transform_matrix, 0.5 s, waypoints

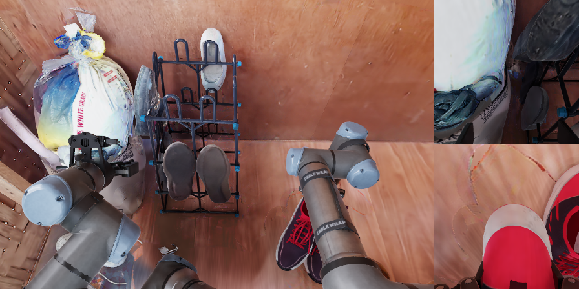R 384 -326 152, -31 15 -94, -43 -90 0, 63. L 377 283 412, 68 1 -73, 1 -100 0, 88. Camera -3 0 1065, 56 1 -83, 3 -100 0
right matrix: 0.850 -0.426 -0.309 0.384 -0.401 -0.904 0.145 -0.326 -0.341 0.000 -0.940 0.152; gripper: 0.063
left matrix: 0.735 0.011 0.678 0.377 0.007 -1.000 0.009 0.283 0.678 -0.002 -0.735 0.412; gripper: 0.088

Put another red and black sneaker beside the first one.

right matrix: 0.844 -0.426 -0.327 0.391 -0.397 -0.905 0.154 -0.331 -0.361 0.000 -0.932 0.067; gripper: 0.023
left matrix: 0.735 0.011 0.678 0.377 0.007 -1.000 0.009 0.283 0.678 -0.002 -0.735 0.413
